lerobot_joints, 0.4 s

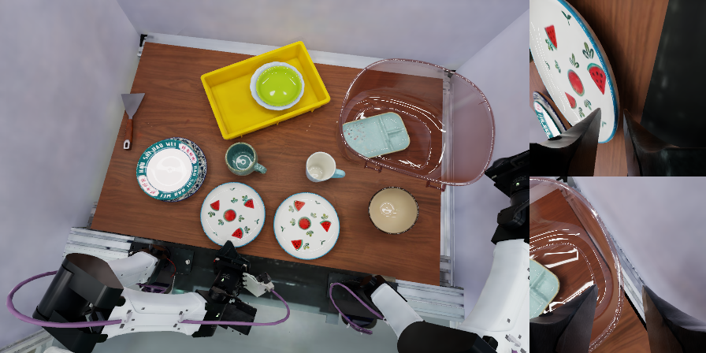R joints -36 79 66 -14 -4 1, 351 -542 235, 75 -47 -46, -54 -84 -4, 44. L joints -105 90 40 -40 -46 -14, 62 96 28, 69 -18 -70, -72 -5 -69, 22. Camera 134 -12 794, 20 5 -98, 15 -99 -2
{"right_j1.pos": -35.8, "right_j2.pos": 79.1, "right_j3.pos": 65.9, "right_j4.pos": -14.0, "right_j5.pos": -3.9, "right_j6.pos": 1.0, "right_grip.pos": 51, "left_j1.pos": -105.3, "left_j2.pos": 90.2, "left_j3.pos": 39.8, "left_j4.pos": -39.8, "left_j5.pos": -46.1, "left_j6.pos": -13.6, "left_grip.pos": 25}

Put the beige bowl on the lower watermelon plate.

{"right_j1.pos": -35.8, "right_j2.pos": 79.1, "right_j3.pos": 65.9, "right_j4.pos": -14.0, "right_j5.pos": -3.9, "right_j6.pos": 1.0, "right_grip.pos": 51, "left_j1.pos": -109.5, "left_j2.pos": 83.7, "left_j3.pos": 54.0, "left_j4.pos": -63.2, "left_j5.pos": -45.2, "left_j6.pos": -20.1, "left_grip.pos": 25}
